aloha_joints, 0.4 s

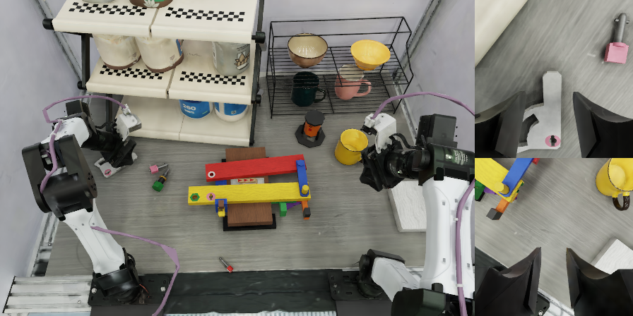R joints -15 56 65 -70 -30 -42, 211 -289 224, 54 39 -75, 58 -82 0, 28. L joints 18 111 76 -40 36 71, 400 365 45, 38 -49 -78, -82 -57 -4, 54. Camera -193 21 953, 53 0 -85, -2 -100 -1
[0.323, 1.945, 1.320, -0.693, 0.623, 1.233, 0.52, -0.267, 0.984, 1.142, -1.220, -0.529, -0.728, 0.27]

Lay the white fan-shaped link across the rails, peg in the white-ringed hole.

[0.319, 1.972, 1.308, -0.673, 0.612, 1.221, 0.52, -0.267, 0.984, 1.142, -1.220, -0.529, -0.728, 0.28]
